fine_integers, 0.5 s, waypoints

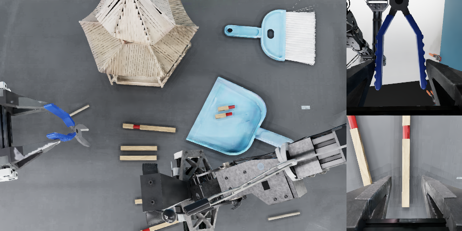R -114 -5 26, -5 41 -91, 99 12 0, 30. L -15 198 196, 20 -97 -14, 98 20 0, 52. Camera -171 -8 809, 27 1 -96, 2 -100 -1
-11376,-513,2564,-18560,-20873,-4028,2989,-1458,19791,19627,11491,14107,-10051,5229

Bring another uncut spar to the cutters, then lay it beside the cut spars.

-11460,-388,1653,-18663,-20789,-4049,3044,-1457,19790,19629,11484,14100,-10050,4906
